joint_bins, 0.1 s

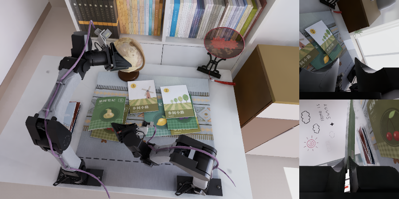R joints 69 104 39 49 34 107, 227 139 138, 80 56 -23, -27 -1 -96, 4. L joints -6 100 103 -31 54 -33, 415 85 357, 42 -86 -28, -39 -45 80, 34. Camera -100 -35 966, 50 2 -87, 7 -100 2

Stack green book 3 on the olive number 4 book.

131 130 131 124 131 130 0 127 129 132 124 125 132 90
